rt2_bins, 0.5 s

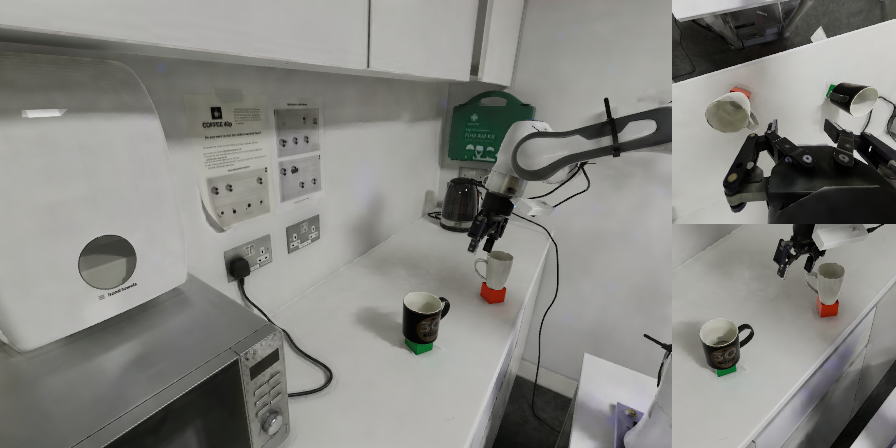R 445 -66 200, 15 20 -97, 22 95 23, 81. Camera 238 785 585, 60 -72 -35, -77 -63 -1

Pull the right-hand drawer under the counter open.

0 73 36 122 160 162 97 61
